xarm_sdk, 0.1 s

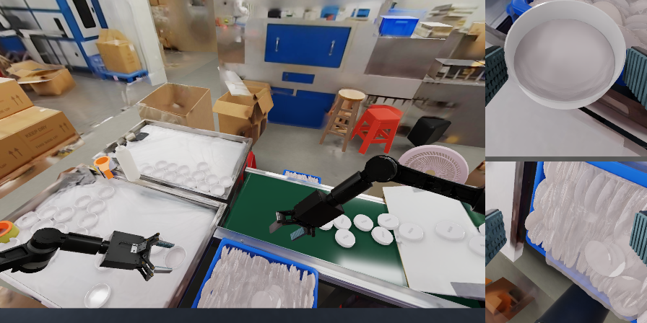R 438 -121 236, 0 56 -83, -1 -83 -56, 81. L 407 260 128, 13 -74 -66, -98 -19 1, 77. Base. Camera 107 0 838, 76 1 -65, 0 -100 -1
right.set_servo_cartesian([437.8, -120.5, 236.4, -146.3, 0.4, -0.2])
right.set_gripper_position(820)
left.set_servo_cartesian([407.2, 259.6, 128.2, 178.8, -48.4, -78.3])
left.set_gripper_position(780)
base.move(0.0, 0.0, 0.0)

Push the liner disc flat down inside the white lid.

right.set_servo_cartesian([437.9, -120.4, 236.8, -146.3, 0.4, -0.2])
right.set_gripper_position(850)
left.set_servo_cartesian([394.2, 306.7, 112.9, 178.9, -48.1, -76.3])
left.set_gripper_position(665)
